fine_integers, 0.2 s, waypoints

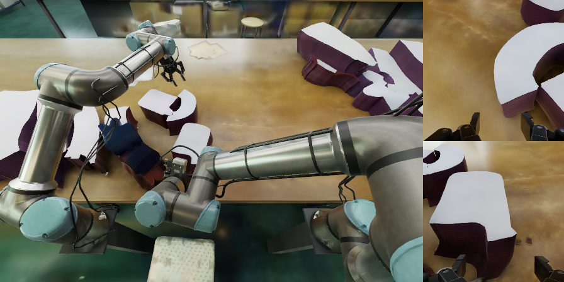R 198 78 119, 67 -20 -72, -29 -96 0, 88. L 762 181 139, -31 -47 -83, -63 75 -19, 57. Camera -112 -2 762, 58 0 -81, 0 -100 0
19790,7842,11942,27838,-4055,11298,8758,76177,18083,13934,8297,-24935,5035,5698

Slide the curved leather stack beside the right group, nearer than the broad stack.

20408,7544,9847,27826,-4059,11290,7460,76173,18088,13905,8284,-24940,5038,5654
